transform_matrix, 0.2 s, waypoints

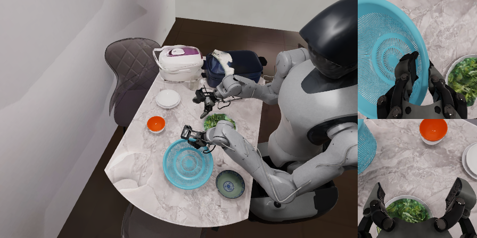R 452 -235 186, 78 15 -61, 17 -99 -3, 121. L 505 -45 161, 47 -35 -81, -43 -89 14, 10. Camera 644 505 1158, -7 -58 -81, -99 12 0
right matrix: 0.601 0.167 0.781 0.452 0.079 -0.986 0.150 -0.235 0.795 -0.028 -0.606 0.186; gripper: 0.121
left matrix: 0.771 -0.431 0.469 0.505 -0.286 -0.892 -0.350 -0.045 0.569 0.135 -0.811 0.161; gripper: 0.010

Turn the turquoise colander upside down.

right matrix: 0.617 0.157 0.771 0.457 0.030 -0.984 0.177 -0.235 0.787 -0.086 -0.612 0.184
left matrix: 0.819 -0.384 0.426 0.507 -0.170 -0.872 -0.460 -0.049 0.548 0.304 -0.779 0.185; gripper: 0.000
